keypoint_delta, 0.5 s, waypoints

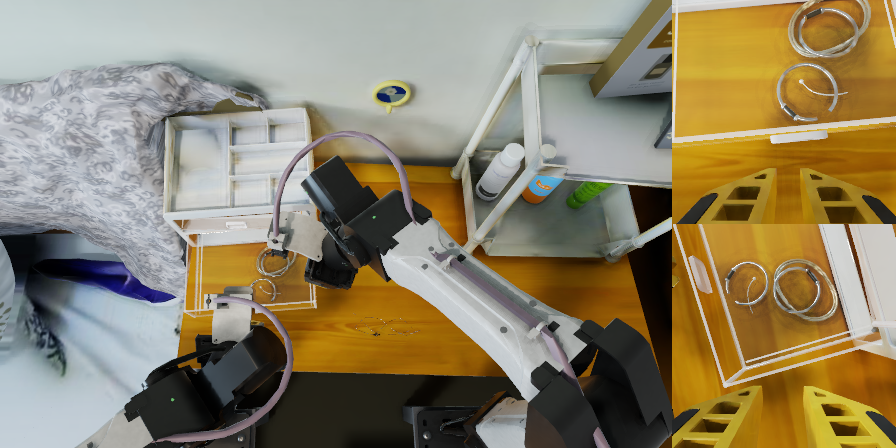R -29 661 186, -40 91 5, 21 4 98, 23. L -146 723 96, 2 80 59, 100 -2 -1, 12. Camera 776, 0 94 35, 100 0 0

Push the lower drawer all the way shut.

R568467492495500530520498532 L542518492475471536484470531
